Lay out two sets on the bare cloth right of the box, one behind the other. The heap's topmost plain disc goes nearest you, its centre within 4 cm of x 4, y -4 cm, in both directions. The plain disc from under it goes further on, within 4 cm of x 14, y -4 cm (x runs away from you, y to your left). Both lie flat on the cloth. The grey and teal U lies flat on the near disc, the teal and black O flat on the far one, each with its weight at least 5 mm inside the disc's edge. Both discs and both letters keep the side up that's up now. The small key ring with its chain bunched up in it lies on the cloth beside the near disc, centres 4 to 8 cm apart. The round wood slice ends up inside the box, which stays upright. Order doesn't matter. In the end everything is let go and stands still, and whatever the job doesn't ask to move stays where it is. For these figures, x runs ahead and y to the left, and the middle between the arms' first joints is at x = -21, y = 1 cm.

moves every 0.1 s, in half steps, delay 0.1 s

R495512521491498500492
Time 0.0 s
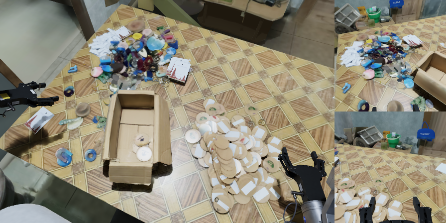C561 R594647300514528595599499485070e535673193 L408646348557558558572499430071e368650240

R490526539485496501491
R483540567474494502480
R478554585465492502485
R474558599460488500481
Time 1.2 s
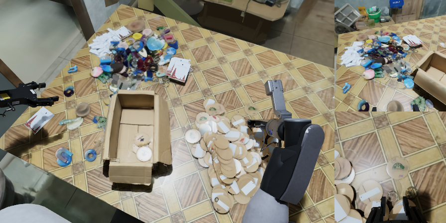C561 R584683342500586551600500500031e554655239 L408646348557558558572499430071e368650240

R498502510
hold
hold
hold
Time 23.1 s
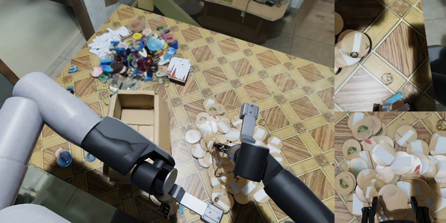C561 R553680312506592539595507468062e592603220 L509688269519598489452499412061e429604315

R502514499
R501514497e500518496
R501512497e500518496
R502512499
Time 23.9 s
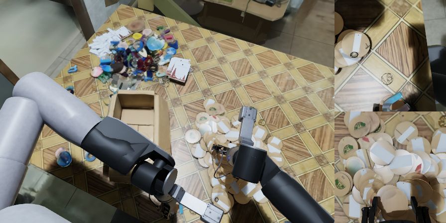C561 R553683312506592539594507468062e592606220 L509688269519598489452499412061e429604315

R502508499
R502510499
R502508499500500500460e500514496
R501506497498500501460e500512496
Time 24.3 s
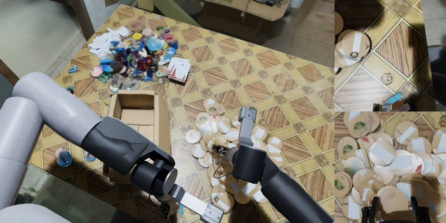C561 R553684313506592540595507468057e592607220 L509688269519598489452499412061e429604315

R500500500500500500460
R500500500500500500460
R500502500500500500460
hold
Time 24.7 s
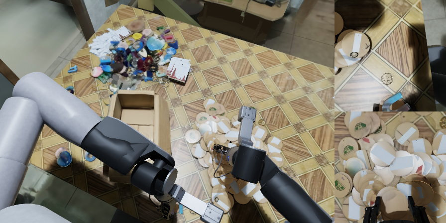C561 R553684313506591540595507469052e592608220 L509688269519598489452499412061e428603315

hold
R495478496500496500490 L496474502
R492456493501492502490 L493446504
R478454489507474501490 L477414525500500496500
R467468479511458499490 L460396545499498494500e411408494
R459484467509452500490 L445392564500494491500e384398480
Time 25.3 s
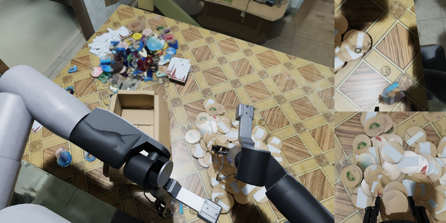C561 R549678311500591543598508483052e593606216 L504677271518597487452497413061e421597315

R458488465509452500490 L437396575503494492500
R458494465509450500490e506512454 L421418583501488493500
R457500464507450501490e504514460 L415434588501482493500
R456508462505452502490 L403456592502476495500
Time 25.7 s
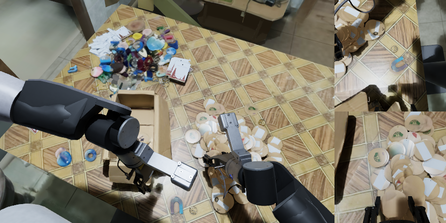C561 R540675305484587546597507521052e594606208 L490658285523596487456499410061e397583308

R459510463504452500490 L402470595502474495500
R459516463504450498490 L400484594500470496500
R459522463502450499490 L401490596501468493500
R458524465502450499490 L400494594501468493500
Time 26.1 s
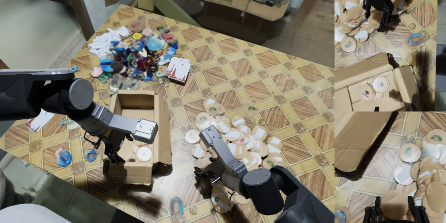C561 R531678298468586540583505556052e594607204 L470653304528596493473501404061e373584294

R461524468501450497490 L399498592499468494500
R462528470501452497490 L401498593500468496500
R465532475501458497490 L401498593500468496500
R478540484500474500490 L401500593501466493500
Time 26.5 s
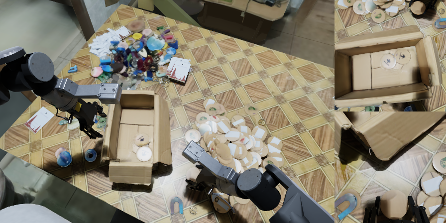C561 R523683291457586528558502581052e594607207 L449653323531595500494502400061e360593281

R489544492500488500490 L400504594501466493500
R499530494497498499514 L401514593500464496500
R498512496498500501511e499512498 L401522593500462496500
R500502500500500500509e500510496 L401538588500458496500
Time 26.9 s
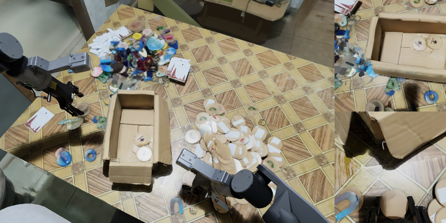C561 R520689290455586524551502586057e594608210 L429654343533594509518503402061e356599274

L401550587498454496500
L406564579496452497500
L407574577499450498500
L415582566497450499500
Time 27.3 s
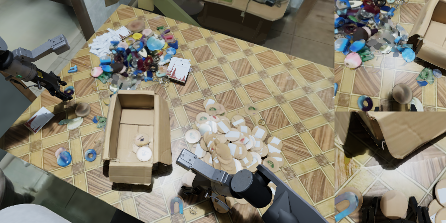C561 R520689290455586524551502586062e594609210 L410664361531593521550503413061e356600274

L421586561495450498500
L441570543496462500500
L455556530497474504500e510506520
L480528513498488501500e505510509
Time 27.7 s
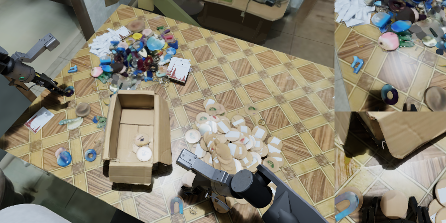C561 R520689290455586524551502586062e594609210 L397678373525593528574501433061e358599278

L496514500
L501504497
hold
hold
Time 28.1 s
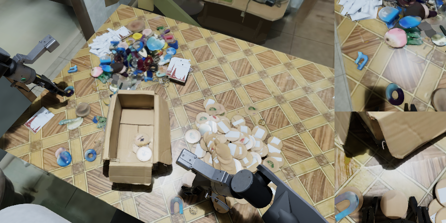C561 R520689290455586524551502586062e594609210 L395681374523593528576500435061e359600279

hold
L505510506
L512522510
L515534512
L513540512
L509534509
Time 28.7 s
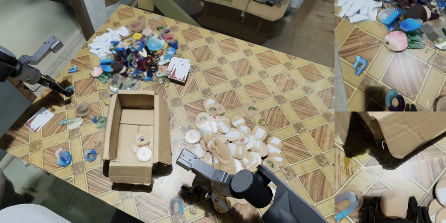C561 R520689290455586524551502586062e594609210 L398685376524593529576500435061e360599282

L505528506
L504518503
L503514501
L500508500501502502460
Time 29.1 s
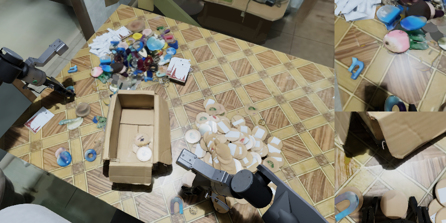C561 R520689290455586524551502586062e594609210 L399689378524593528576500435061e362599285

L499504498501502502460
L499504498500500500460
L499502498500500500460
L499502498500500500460
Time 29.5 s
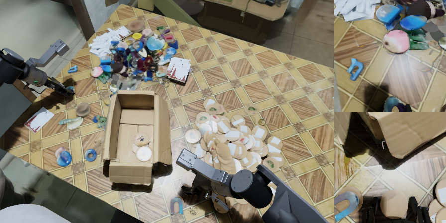C561 R520689290455586524551502586062e594609210 L399689378523593529576501435042e363599285

L499502498500500500460
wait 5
R504476500 L503478496
R508452498 L509452495
R546434501503506501500 L549426486503512496490
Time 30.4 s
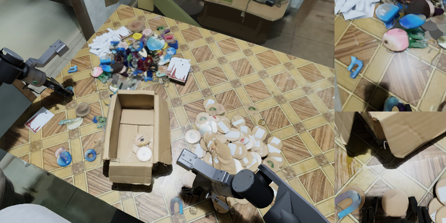C561 R521687289455586523551503586062e594608208 L399688377523593528576501435042e362599285

R582432498503512501500 L587416476504520495490
R612436499504516498500 L607414468504524495490
R620438497503516496500 L611416466504526495490
R626448496502516495500 L614422460504524495490
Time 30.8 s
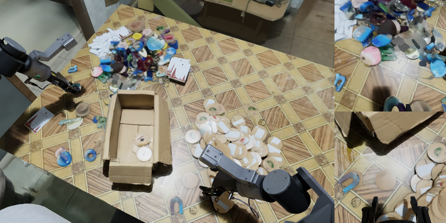C561 R537675287457586526556503583062e594604196 L414673370528593525567500426042e361598282

R628454495501516493500 L616430454504524495490
R622464494498516492500 L618440445504524495490e509500513
R616468495498514492500 L618450440504522498490e514502520
R589478498499510494500 L619468430502520499490
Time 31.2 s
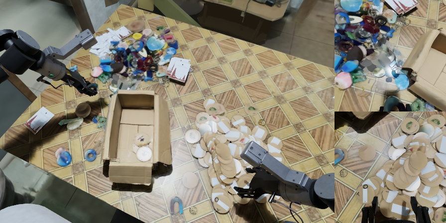C561 R561667285464589528564501577062e593602186 L437661360534592522555500416042e362596285

R565484500500510496500 L617476427502518499490
R531492500 L614486424502518499490
R510496502 L613490422500518500490
L613496418500516500490
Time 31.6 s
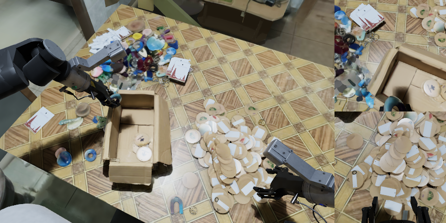C561 R572664284468590530568500573062e593602184 L460657346537591518545500411042e368595291

L614496419502516499490
L613498418500516500490
L614496419501516502490
L614498419503516501490
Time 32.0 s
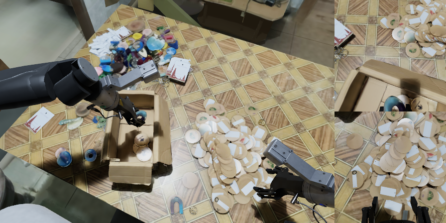C561 R572664284468590530568500573062e593602184 L482657329538591514537499407042e379592301

L611498419502516499490
L608504416501516502490
L608508416501516502490
L602524414501516502490
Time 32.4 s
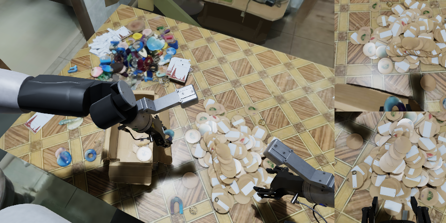C561 R572664284468590530568500573062e593602184 L504658313539591511528499404042e399587310

L597536412499514503490
L566572415498510505490
L541596421498506505490
L514610435497504508490e558580508
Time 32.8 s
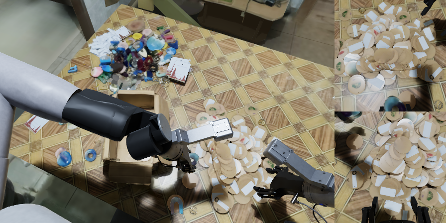C561 R572664284468590530568500573062e593601184 L521667297539592508521500402042e421589314

L502606447497502508490e541590506
L501582463
L501560479
L503528496500500500514
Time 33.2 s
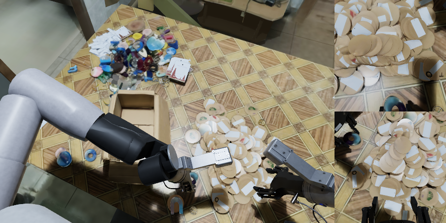C561 R572664284468590530568500573062e593601184 L522686288535593507520500402042e429601315

L501510497500500500511
L503500501499500498509
hold
hold
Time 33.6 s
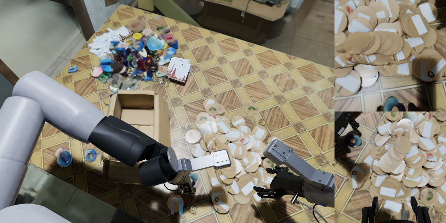C561 R572664284468590530568500573062e593601184 L522688288535593507520499402052e429603315

hold
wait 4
L499472503
L496446506
L483412533503498496507
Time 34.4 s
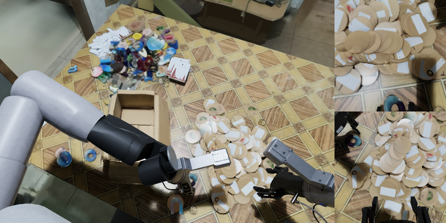C561 R572664284468590530568500573062e593601184 L521686288535594506520498402052e427602315

L466396558504496494507
L453390576504494494510e401464495
L444394580504492494507e397468487
L428414584502486495508
